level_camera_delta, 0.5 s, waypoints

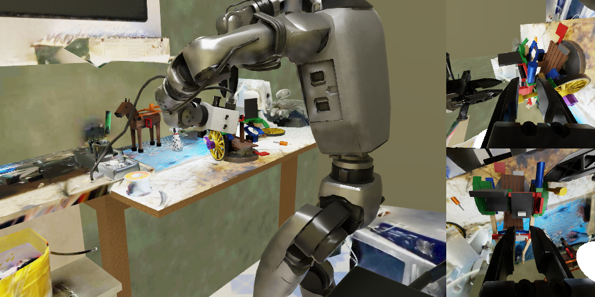R 13 134 943, 1 100 -9, -85 -4 -53, 19. L 10 186 860, 59 25 77, -19 97 -17, 23. Camera 302, 0 29 96, 100 0 0

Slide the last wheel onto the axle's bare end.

R499497498499500500501 L494499485499501500501
